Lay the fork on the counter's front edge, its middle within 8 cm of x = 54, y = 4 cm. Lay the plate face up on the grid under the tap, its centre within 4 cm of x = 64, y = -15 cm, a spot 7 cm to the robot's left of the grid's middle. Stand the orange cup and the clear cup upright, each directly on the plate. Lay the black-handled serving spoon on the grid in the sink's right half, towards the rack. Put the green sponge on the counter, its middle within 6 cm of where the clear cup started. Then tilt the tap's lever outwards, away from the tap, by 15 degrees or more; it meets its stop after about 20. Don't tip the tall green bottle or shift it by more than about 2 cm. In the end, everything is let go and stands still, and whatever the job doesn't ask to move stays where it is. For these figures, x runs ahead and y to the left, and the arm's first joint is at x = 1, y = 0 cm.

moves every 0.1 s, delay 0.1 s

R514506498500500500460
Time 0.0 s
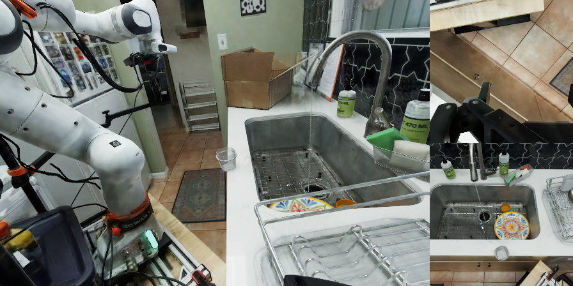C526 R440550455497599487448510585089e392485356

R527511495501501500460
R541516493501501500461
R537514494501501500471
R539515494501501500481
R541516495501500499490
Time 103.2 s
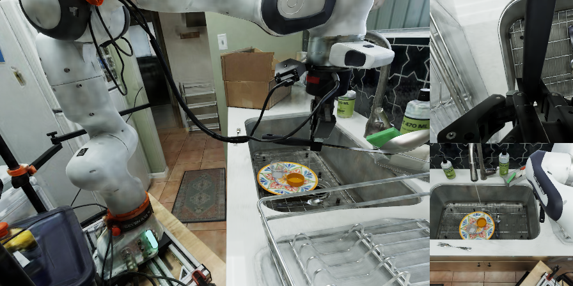C526 R550564358492600503526500597018e438480373

R501520541499507499490
R499517533499506500490
R500523530499505500490
R502530528499504500490
R505537529499504500490
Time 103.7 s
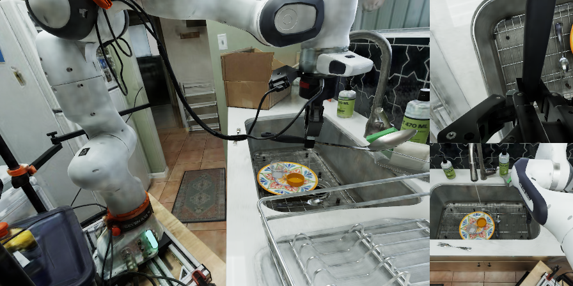C526 R551569370494600503530499595018e438480375

R503532523499504501490
R504536522499503501490
R505539520
R505544521
R503536517
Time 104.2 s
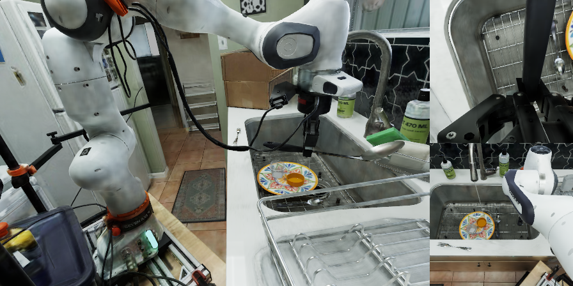C526 R554581378494600503532499595018e443481376

R502538516
R503540516
R503545517499502500490
R502537514
R501540513499502500490
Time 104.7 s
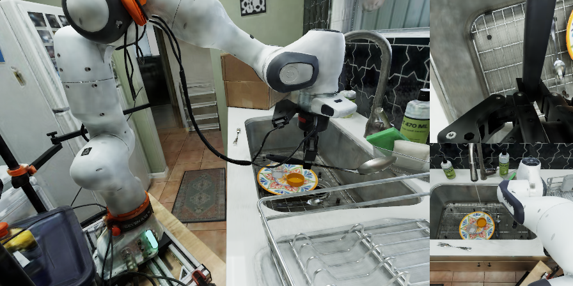C526 R556595383494600503532499595018e449483378

R501542511499502499490
R501547511
R499538509
R498540508499502499490
R499542507498502498490
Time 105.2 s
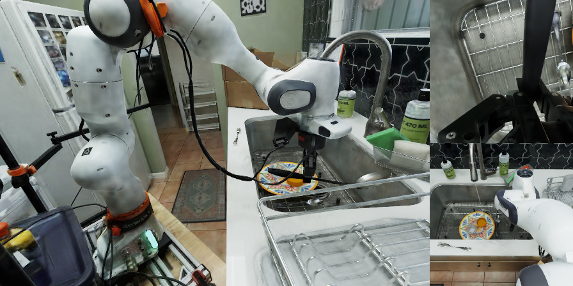C526 R558609385496600502533499595018e456486379

R498547506498501497490
R497539506
R497541505
R498543504498501499490
R499547504498501498490
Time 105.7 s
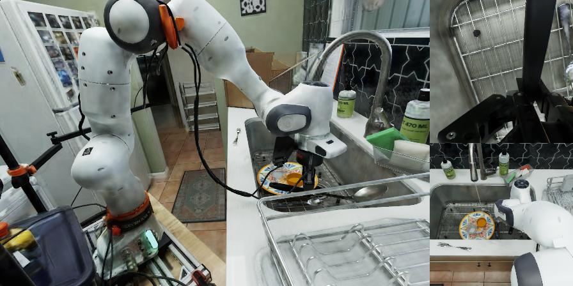C526 R559623386500600501533499594018e463490381

R497539505
R496542505
R497543505499501499490
R497546505
R496539505
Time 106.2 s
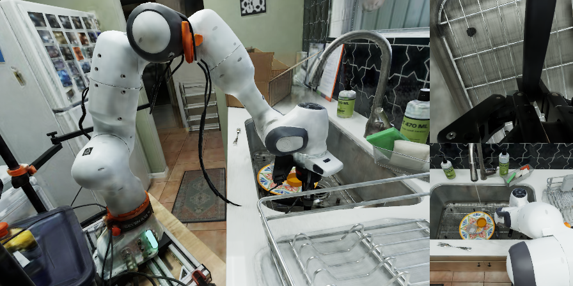C526 R560638385503600500533500594018e471496382

R496536506
R497531507
R498527507
R499524507
R500521507
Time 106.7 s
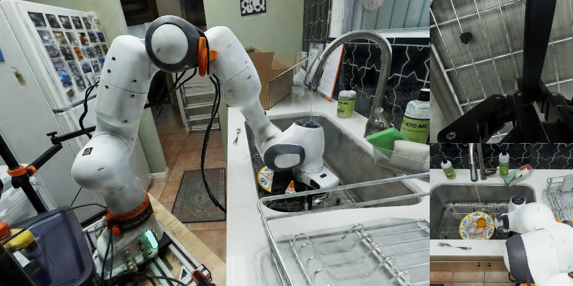C526 R559650385503600499533500594018e477501383

R500518507
R500516507
R499515506
R499514506
R499514506
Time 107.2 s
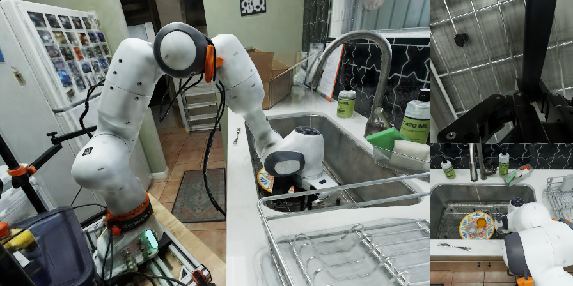C526 R560655385503600499533500594018e480505384

R499512507500501500490
R498509507
R498507507
R498505507
R498504507
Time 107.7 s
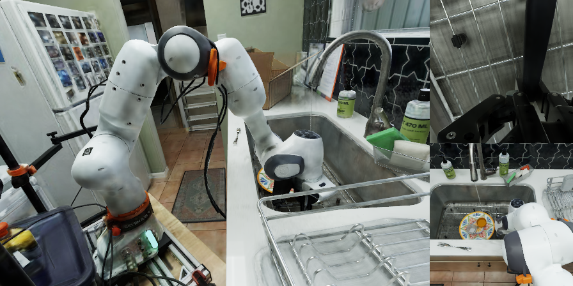C526 R560657385504600499533500594018e481506384

R498504507
R497504507
R497504506
R498503504
R499502502
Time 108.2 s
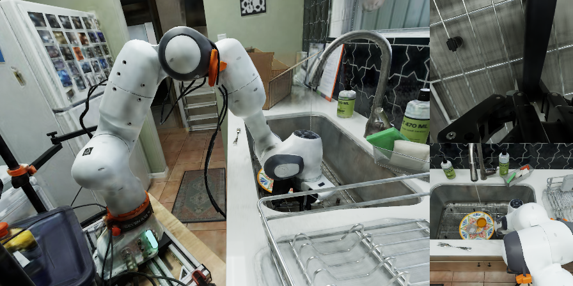C526 R559658386503600499534500594018e482506384

R499502501
hold
hold
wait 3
R500500500500500500525
R500500500500500500525
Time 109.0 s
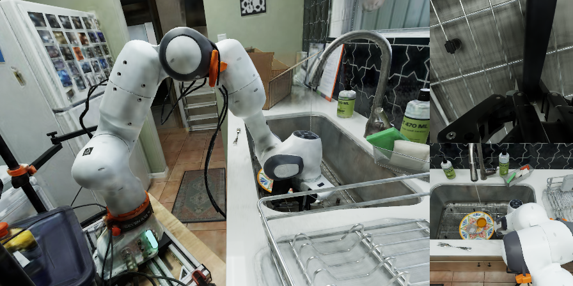C526 R559658387503600499534500594018e482507384

R500500500500500500525
R499501499500500500516
R499501499500500500507
R498501499
R498501499
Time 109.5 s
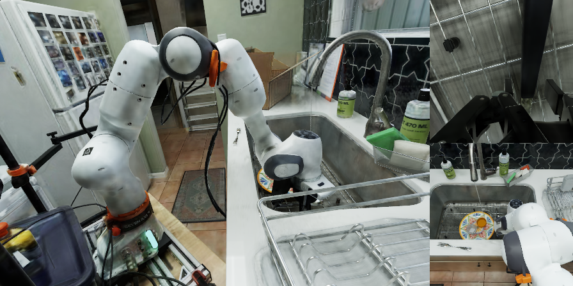C526 R560658387504600499534500594043e481506384

R498501499
R498501499
R498501499
R498501499
R498501499
R498478499
R498455499
R500433499
R498417498501501501500
R499410497503502501500
R500411496505503500500
R502415495507504499500
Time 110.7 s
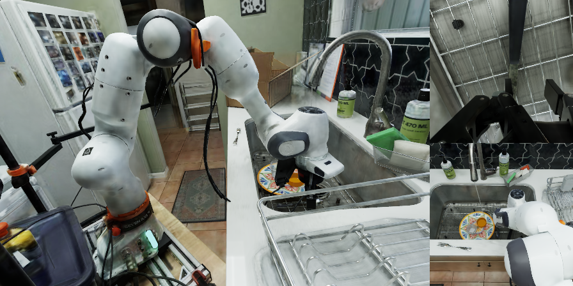C526 R565637388506600500535498594043e472497382

R505420496509505499500
R509423499510505499500
R512423502511504499500
R514424503511503499500
R515424504511503498500
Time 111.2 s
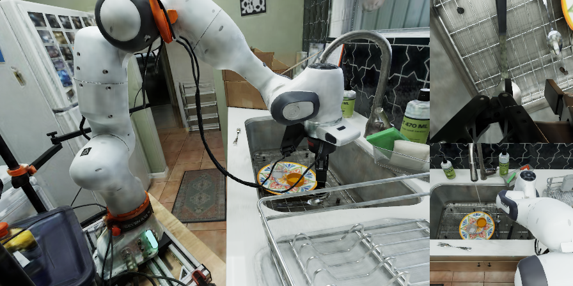C526 R570608385510599508542489590043e460488379

R519425504512503498500
R522426504512503498500
R531431503513503498500
R539437503513503497500
R544451503512502498500
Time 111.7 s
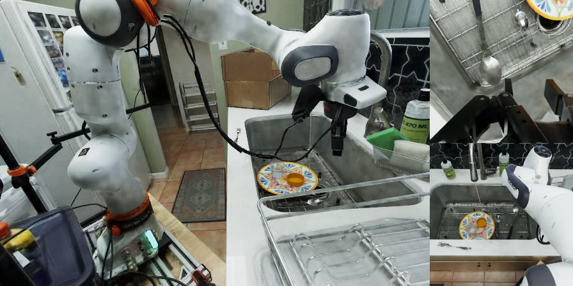C526 R580581385516597518548476584043e455486377

R547465502511501498500
R547478503509501499500
R537488503507500500500
R534493504507499500500
R530493504506499500500
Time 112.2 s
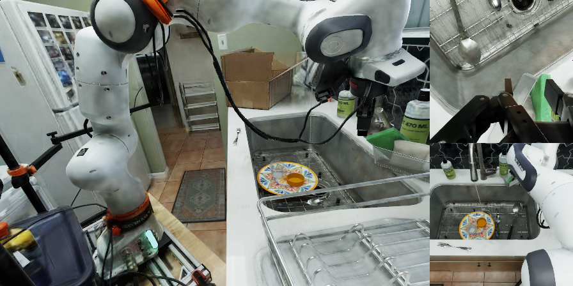C526 R595569384521594526551467579043e462489375

R527492504506499500500
R523492504506499500500
R519492505506499500500
R516493505505499501500
R514493505505499501500
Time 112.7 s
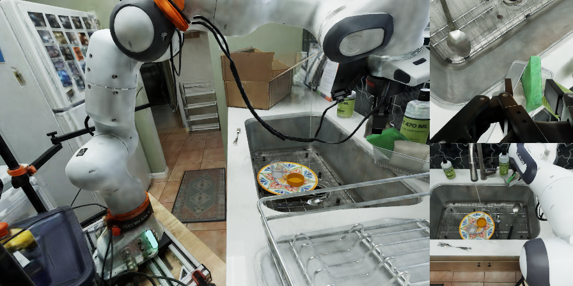C526 R603569384523593529552464577043e469494375

R513493506505499501500
R512493506505499500500
R511493505505499500500
R508493506504499501500
R504494506504499501500
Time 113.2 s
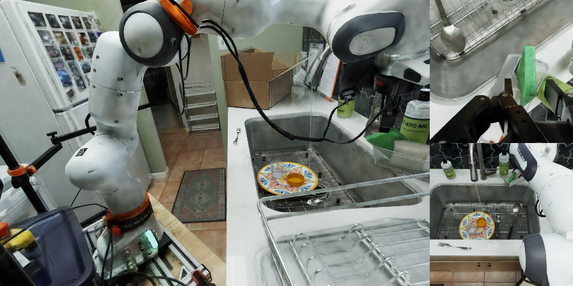C526 R607568383523592530552462576043e473497374

R502494506504499501500
R501494506504499501500
R500494506504498501500
R500494506503498501500
R500494507503498501500
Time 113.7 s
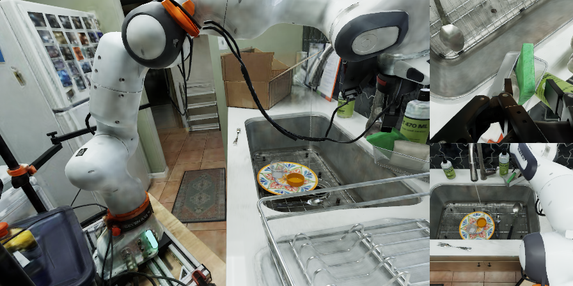C526 R608568383524592530552462576043e473498374

R500495507503498501500
R499495507503498501500
R499495506503498501500
R499495506503498501500
R499495506503498501500
R499495506503498501500
R499495506503498501500
R500496505503499501500
R501497503
hold
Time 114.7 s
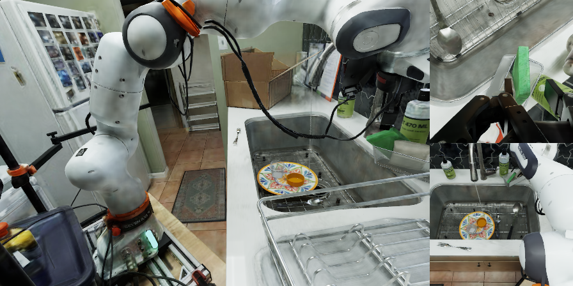C526 R608567385522592532552461576043e474498374

hold
hold
hold
R503512504
R505521507500500499500
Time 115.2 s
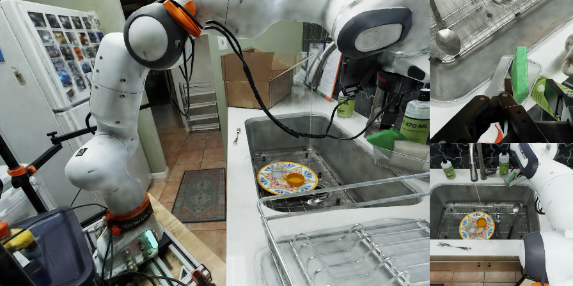C526 R608567385522592533552460575043e475498374

R507527509
R507522508
R507520508
R506516508500501498500
R506513507
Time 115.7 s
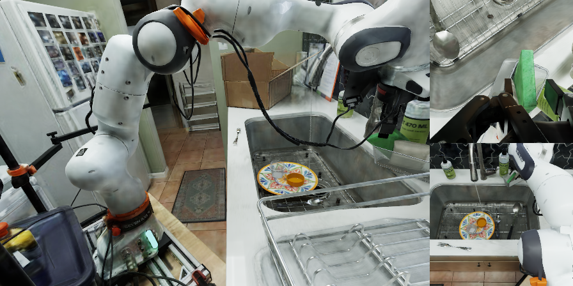C526 R610574387521592534553461575043e477501374

R506512507
R506511506
R506510506
R506509506
R506509506
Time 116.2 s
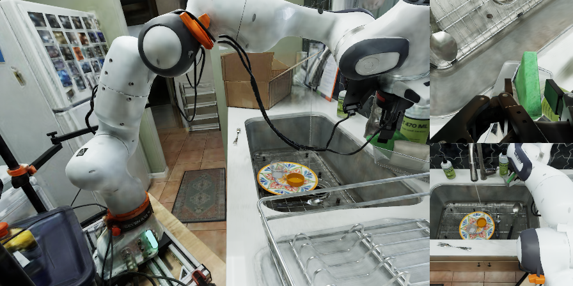C526 R611579388521592534554460575043e479503375

R506507506
R505504505
R504502504
R504500504
R504500504
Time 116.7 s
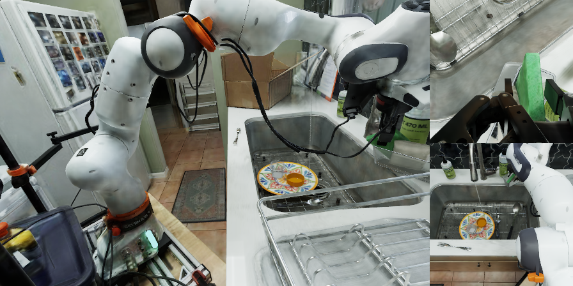C526 R612581389521592534554460574043e480503375

R504500504
R504500504
R504500504
R502500503
R500501502
hold
R498501499
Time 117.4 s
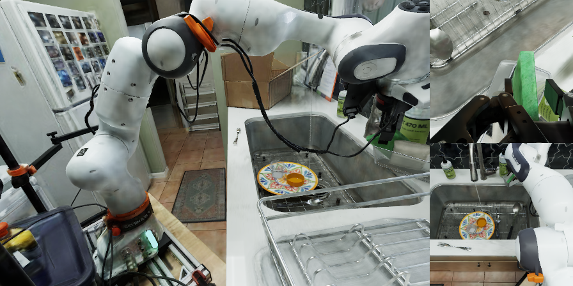C526 R613580390523591534553460575043e480503376

R498501499
R498502499
R498501499
R498501499
R498501499
R498501499
R498501499
R498501499
R498501499
R498501500
R498500500
R498499500
R498499500
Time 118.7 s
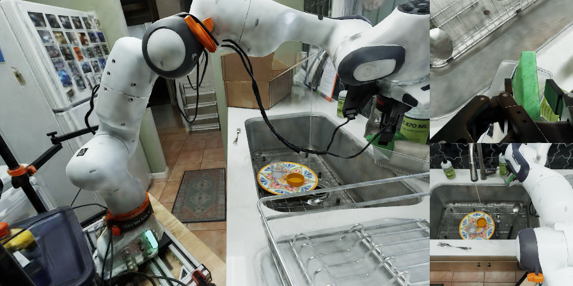C526 R613581390523591533553460575043e480503376

R498499500
R498499500500500500460
R498499500500500500460
R498498500500500500461
R498498500500500500471
R498498500500500500481
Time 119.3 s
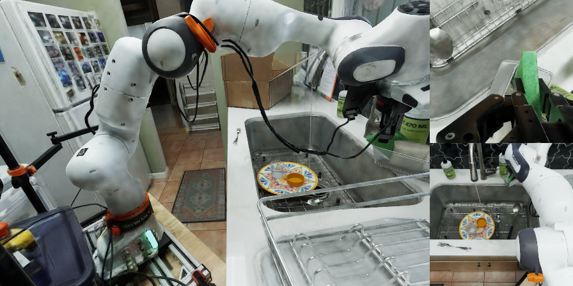C526 R613581390523591533553460575016e480503376

R498498500500500500490
R498498500500500500494
R498498500500500500494
R498498500500500500494
R498498500
R498499500
hold
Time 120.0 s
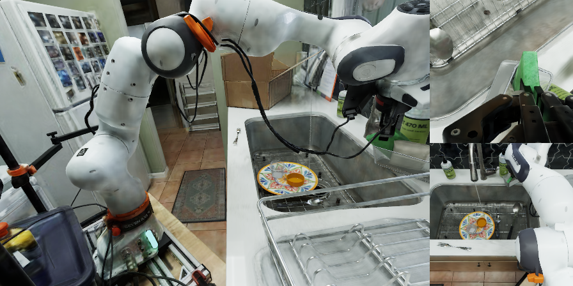C526 R613581390523591533553460575007e479503376

hold
R490480496
R481459492
R471441488
R463431485
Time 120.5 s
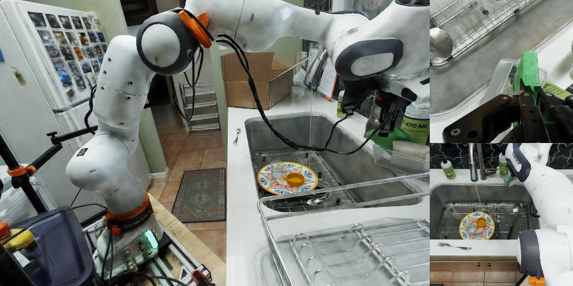C526 R611575389524591533552459575007e477501375

R468450486
R477473490
R486495493499500503494
R493508496498500504494
R497510496498500504494
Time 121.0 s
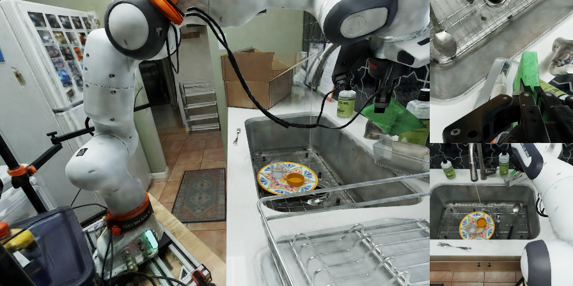C526 R603558386525590535551457574007e467493374

R499507496498500503494
R500504496
R501504496
R501503496
R501503496
R501503496
R501503496
R501503496
R501503496
R502502497
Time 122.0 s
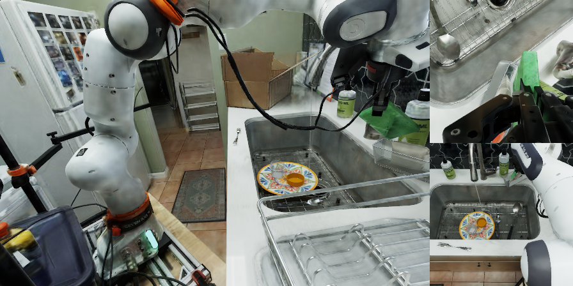C526 R602560386524591534552458575007e467493374

R503501497
R504501498
R504501498
R504500498
R504500499
R504500499
R504500499
R504500499
R504500499
R503500500
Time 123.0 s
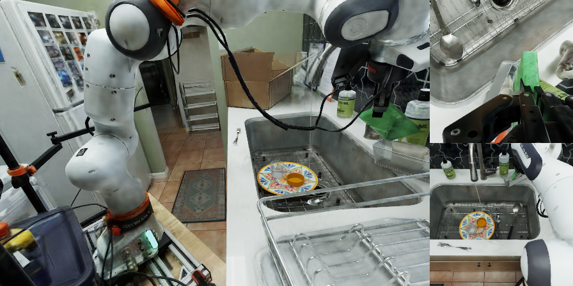C526 R602560385523591533552460575007e468493374

hold
hold
hold
R485498502
R470497503499501500494
R455496504
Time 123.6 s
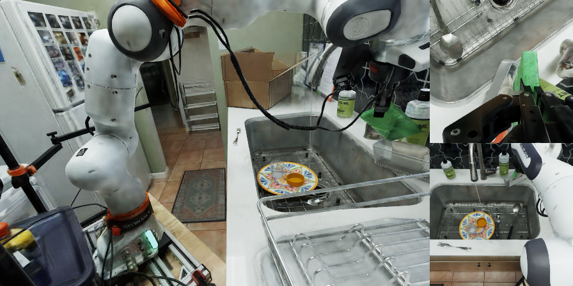C526 R602561385522592533553460575007e467493374

R444496507497503498494
R439496509495504497494
R435499511494505496494
R434503514492506496494
R434507515490507495494
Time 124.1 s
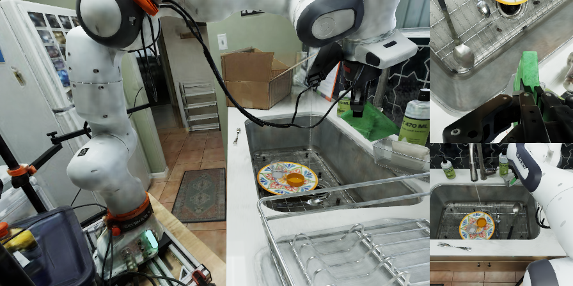C526 R589559388523593527555464575007e454485376

R435510516489508495494
R436512519488509494494
R437512520488509493494
R438512520487509493494
R438512519487509493494
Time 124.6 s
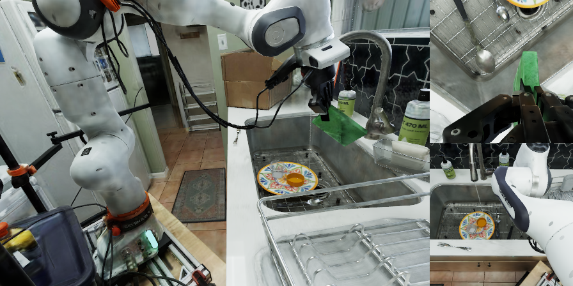C526 R571562393529595509563474574007e435479377

R440512518487508493494
R441512517488508493494
R442512516488508493494
R443512515487508493494
R444512513487508493494
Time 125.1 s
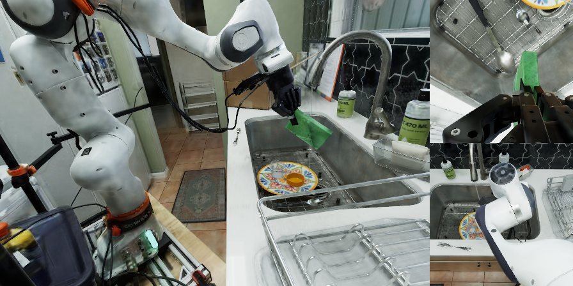C526 R553566401534593488570483569007e419478378

R443513511486509494494
R443513509486509494494
R444512508485509495494
R445512507485509495494
R446512507485509495494
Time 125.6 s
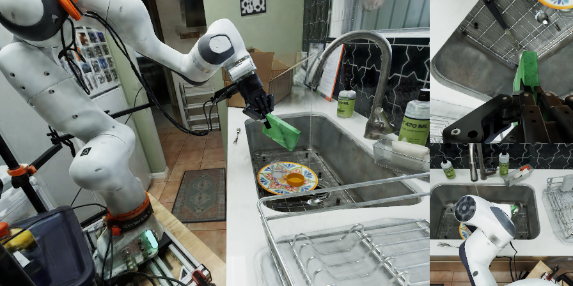C526 R535570409537588469577490563007e407479381

R448512506485509495494
R449513506485509495494
R449514507485509495494e476508514
R450514508485508495494e481507514
R455522506486507496494
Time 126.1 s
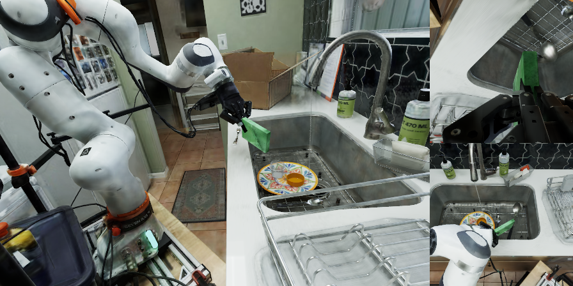C526 R517574415536578449584496554007e400481385

R460529504487507496494
R467534501488506497494
R478530498491504499494
R488531496495503501494
R494531494497502502494
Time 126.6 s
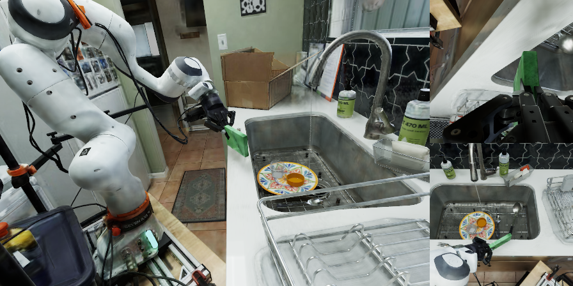C526 R504581419536568436588497547007e401481389

R496531493498501502494
R496530494498500502494
R496527495
R496525496
R497523496
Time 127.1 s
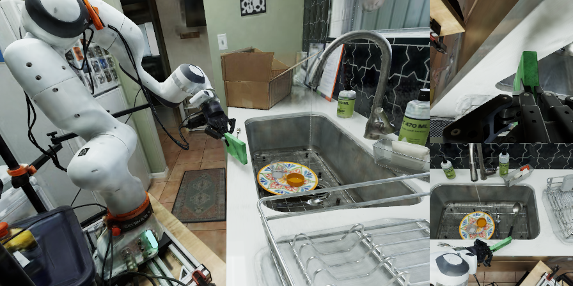C526 R503587419534567434589498545007e407480391

R497522496
R497522496
R496522496
R496519496
R496516496
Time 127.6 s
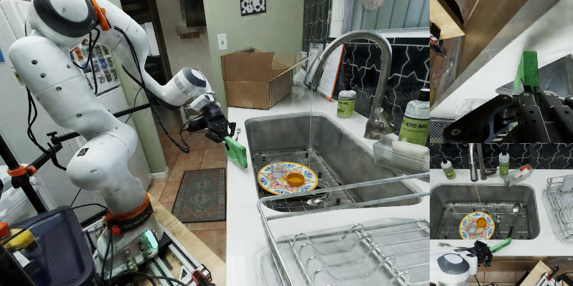C526 R503591419534567434590499545007e410480392

R497513496
R497512496
R498510496
R498508496
R498507497
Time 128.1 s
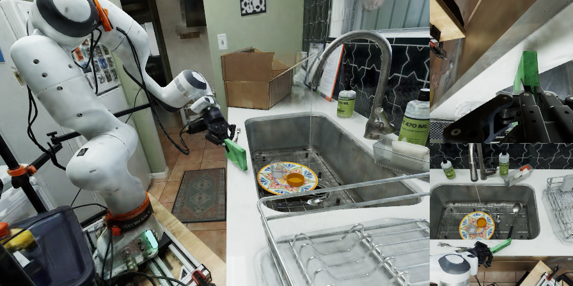C526 R503593419534567434589499545007e411480392

R498507497
R498507497
R498507497
R498507497
R498506497
R499504497
R500501498
hold
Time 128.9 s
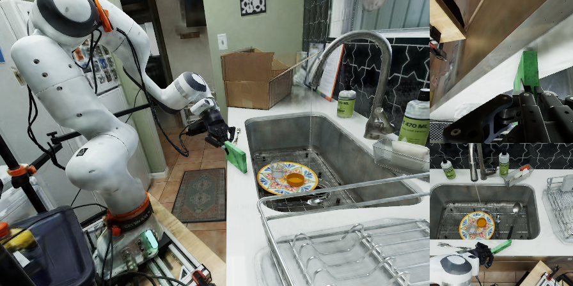C526 R502595418534567434589500546007e411480392

hold
hold
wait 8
R500499500499500500538
R500499500499500500538
R500499500499500500535
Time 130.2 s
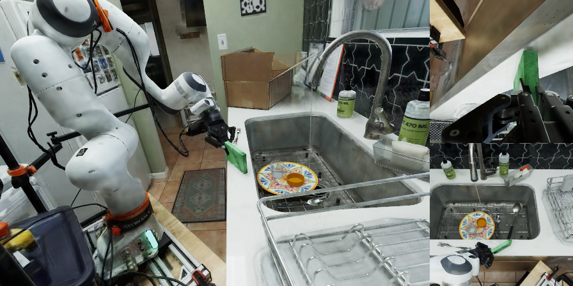C526 R502595418534567434589500546014e411480392

R499500500500500500526
R499500500500501500517
R499500500500501500508
hold
hold
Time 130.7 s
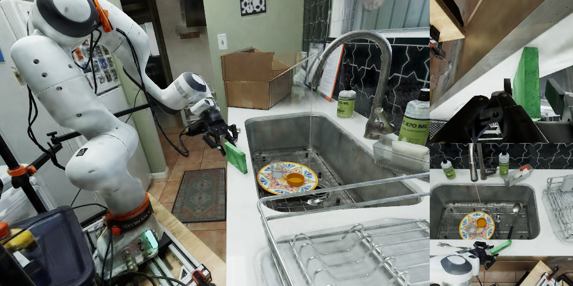C526 R502595418535567434589500546045e410480392

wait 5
R497478504
R495456508
R497437511500498501500
R499426512501496501500
R512440505502490503500
R524458497503486504500
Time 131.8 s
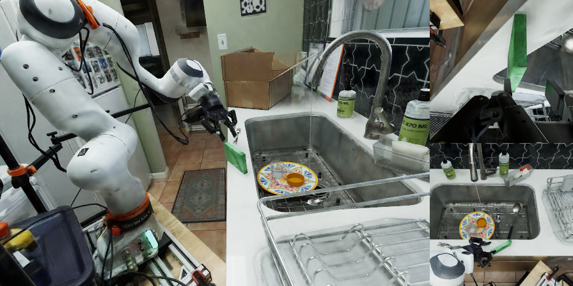C526 R504579421536566435588499548045e402481391

R528478492504486505500
R535490490505484506500
R540497489504482506500
R537499490503482505500
R539500490503481505500
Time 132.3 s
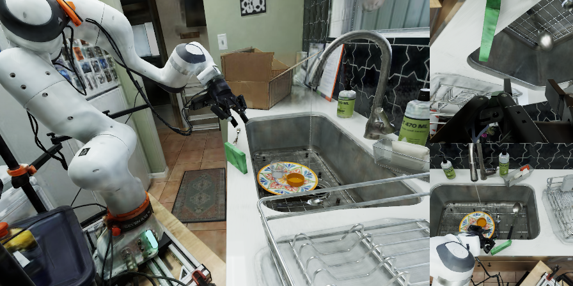C526 R516568419543571445578501562045e397482388

R540499490503480505500
R537500491503482505500
R540500491503482505500
R543501492504481505500
R540503493504482505500
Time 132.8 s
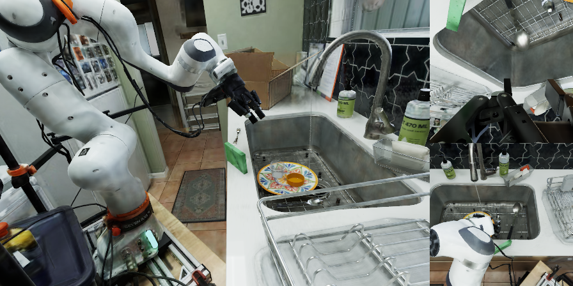C526 R531565416551575458563501578045e400481385

R543503492504482505500
R545502493503481506500
R543502495503482505500
R546501495503482505500
R548502496504481506500
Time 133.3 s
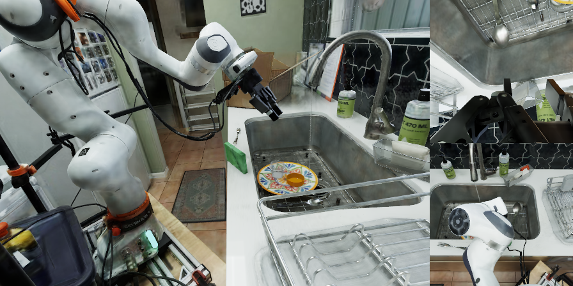C526 R546563412555579472545500589045e407479382

R544503497504482506500
R546503498505482506500
R547503499505481506500
R543503501505482506500
R546503500504482506500
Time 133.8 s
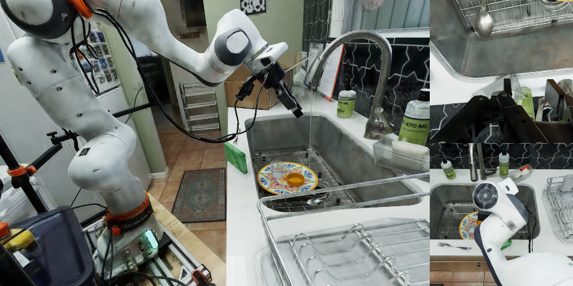C526 R561561408555583488525498597045e418478380

R548503500504481505500
R546503501504482505500
R548503500504482504500
R551503499504481504500
R547503499503483504500
